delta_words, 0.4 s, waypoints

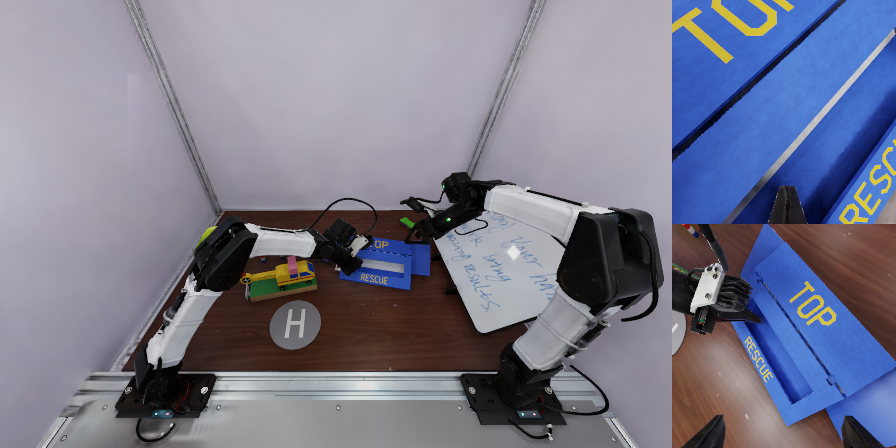R 239 477 525, -60 77 22, 66 31 68, 74. L 73 622 538, 56 77 31, 51 -2 -86, 0. Camera 651, 0 63 78, 100 1 0

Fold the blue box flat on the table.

R left 38 up 13 near 10 tipaway 12 ccw 21 tipleft 13 open 1 L right 15 up 14 away 40 tipaway 6 tipright 6
